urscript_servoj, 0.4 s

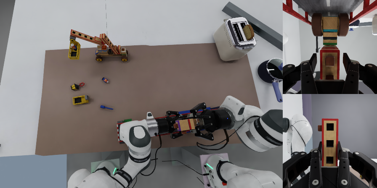R joints 6 -33 12 -148 117 92 -117, 318 -22 471, -8 96 28, 100 8 0, 32. L joints -63 -13 12 -143 -122 137 -41, 324 -101 235, 9 -98 -17, 100 9 -1, 56. Camera 324 140 934, 23 -2 -97, -5 -100 1
servoj([0.1080, -0.5775, 0.2122, -2.5759, 2.0427, 1.6136, -2.0334]) # right
rq_move(162) # right
servoj([-1.1066, -0.2183, 0.2012, -2.4918, -2.1211, 2.3883, -0.7141]) # left
rq_move(93) # left

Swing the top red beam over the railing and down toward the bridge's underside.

servoj([0.1080, -0.5775, 0.2122, -2.5766, 2.0427, 1.6143, -2.0318]) # right
rq_move(255) # right
servoj([-1.1050, -0.2359, 0.2032, -2.4920, -2.1151, 2.3872, -0.7199]) # left
